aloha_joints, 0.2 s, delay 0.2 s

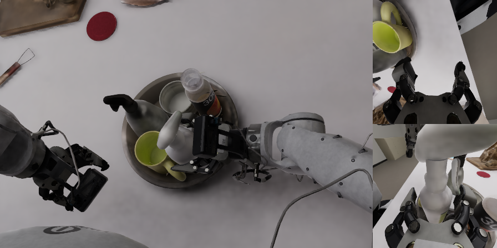R joints -41 -45 3 -86 -60 -33 -35, 312 9 138, 0 100 -4, 100 0 0, 94. L joints -29 -33 51 -130 47 -38 -29, 225 184 149, -13 -22 -97, -86 51 0, 96. Camera 130 -225 859, 29 27 -92, 8 -96 -26
[-0.503, -0.581, 0.884, -2.267, 0.827, -0.671, -0.501, 0.80, -0.710, -0.777, 0.044, -1.495, -1.046, -0.572, -0.608, 0.78]

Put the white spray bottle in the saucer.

[-0.503, -0.581, 0.884, -2.267, 0.827, -0.671, -0.501, 0.81, -0.703, -0.647, 0.044, -1.557, -1.038, -0.600, -0.608, 0.79]
